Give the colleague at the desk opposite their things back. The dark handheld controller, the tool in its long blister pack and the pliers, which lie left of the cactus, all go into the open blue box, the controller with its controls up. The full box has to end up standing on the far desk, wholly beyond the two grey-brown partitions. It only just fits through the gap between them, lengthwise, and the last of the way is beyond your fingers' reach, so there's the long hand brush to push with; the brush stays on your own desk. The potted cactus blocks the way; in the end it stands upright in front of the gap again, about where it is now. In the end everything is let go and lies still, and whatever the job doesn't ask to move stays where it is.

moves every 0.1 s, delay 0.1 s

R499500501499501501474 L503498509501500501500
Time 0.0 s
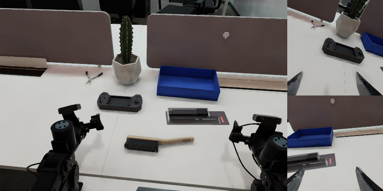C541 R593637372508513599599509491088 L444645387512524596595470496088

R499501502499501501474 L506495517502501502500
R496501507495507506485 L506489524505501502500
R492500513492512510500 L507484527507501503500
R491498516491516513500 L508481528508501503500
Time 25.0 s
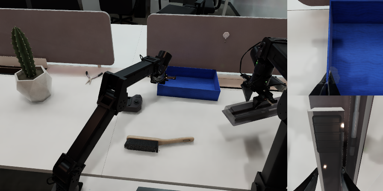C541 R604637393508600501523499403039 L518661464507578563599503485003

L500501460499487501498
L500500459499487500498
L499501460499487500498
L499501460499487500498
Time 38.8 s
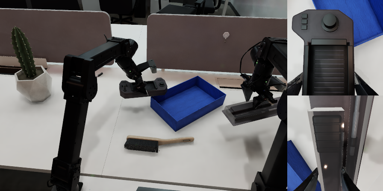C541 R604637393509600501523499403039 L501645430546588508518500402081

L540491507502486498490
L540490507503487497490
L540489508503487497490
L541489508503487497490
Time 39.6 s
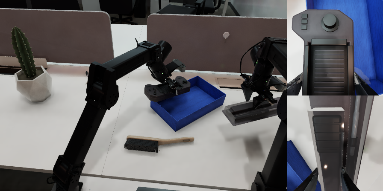C541 R604637393509600501523499403039 L530646430541589521545500411081

L537491507507496493490
L536493508508498493490
L526501509507498495490
L517509509505498497490
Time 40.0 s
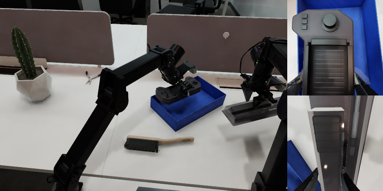C541 R604637393509600501523499403039 L542648430543587525548501412081

L508515509503498499490
L504519510502499500490
L503507509
L504504509503499498490
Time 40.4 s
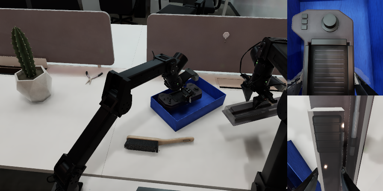C541 R604637393509600501523499403039 L544659430541588523549500413081

L504503509504499497490
L505506508504500498490
L504505507503500498490
L505499509504500497490
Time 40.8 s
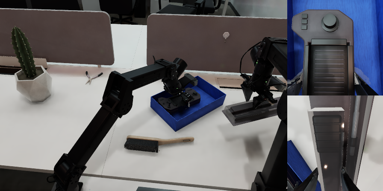C541 R604637393509600501523499403039 L544665430539589522549500413081

L505496509504499497490
L504498508504499498490
L503500506503500498490
L502501506503500499490
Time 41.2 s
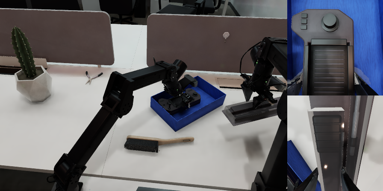C541 R604637393509600501523499403039 L545667431540589523550500413081

L502502505
L501502505
L501501505
L501501504
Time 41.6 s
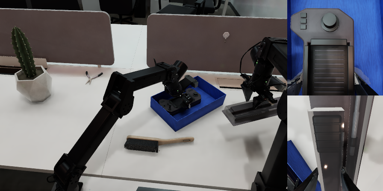C541 R604637393509600501523499403039 L545668431540588524550501413081

L501500503
L500500503
L500500504
L501501503
L501500502
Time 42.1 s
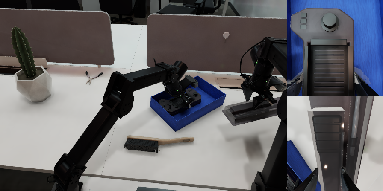C541 R604637393509600501523499403039 L545668431541588524549501413081

L501500503
R499500500 L501500503501500499514
L501500502500500499507
L501500503500500499506
L499500503
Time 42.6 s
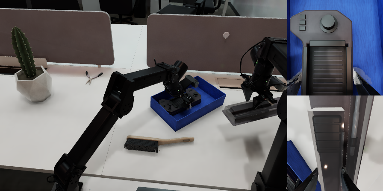C541 R604637393509600501523499403039 L546667431542588524549501413086

L496486502
L495471500501499500500
L494460499
L490454498503499499500
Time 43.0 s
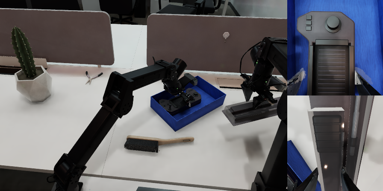C541 R604637393509600501523499403039 L545664432541588524550500413087

L485452497504498498500
L484461498504498498500
L477473504503495498500
L470482510503493499500
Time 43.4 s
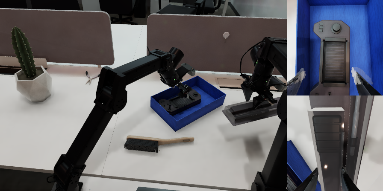C541 R604637393509600501523499403039 L539651431542587527552501414087

L466486514504492498500
L465487517505491498500
L466489517505490498500
L467490517504490498500
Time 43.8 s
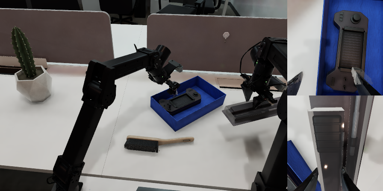C541 R604637393509600501523499403039 L526650435540586532560502420087

L468490516504491498500
L467490517504491498500
L466490517504491498500
L466490516504491498500
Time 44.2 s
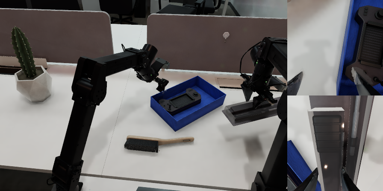C541 R604637393509600501523499403039 L512650441537585538569503428087

R495501502501498500490 L466490516504491498500
R490501505501497501490 L467490516504491498500
R484502508502496502490 L467490516504491498500
R482502510503497502490 L467491516504491498500
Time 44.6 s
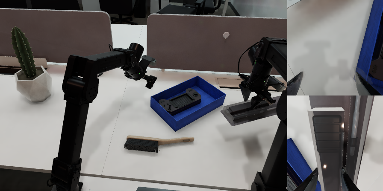C541 R602637393508600502526499403039 L499650447533583544577503436087

R478503512504497503490 L467491516504491498500
R477504513504497504490 L467491516504491498500
R476504513504496504490 L467491516504491499500
R476504513503496504490 L468491516504491499500
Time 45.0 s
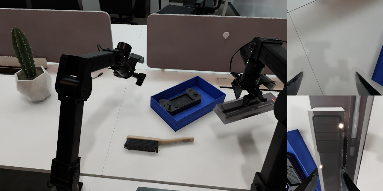C541 R595637397506600507530505405039 L485650452529582550584503446087

R476505513503496504490 L467491515504491499500
R476504513504496504490 L466491516504491498500
R476503514505496504490 L466490516504491498500
R475504514504496504490 L467491516504491498500
